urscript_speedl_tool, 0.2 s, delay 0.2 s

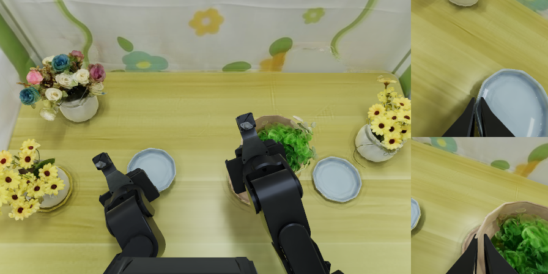R 78 605 295, -15 65 75, 94 -13 30, 8. L -167 714 274, -21 70 68, 85 -22 49, 7. Camera 757, 0 88 47, 100 0 0

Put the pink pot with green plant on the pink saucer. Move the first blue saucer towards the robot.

speedl(in_tool([-0.022, -0.006, 0.022, 0.00, 0.01, 0.00]), a=5) # right
rq_move(255) # right
speedl(in_tool([-0.014, -0.004, 0.019, 0.00, 0.00, 0.00]), a=5) # left
rq_move(255) # left
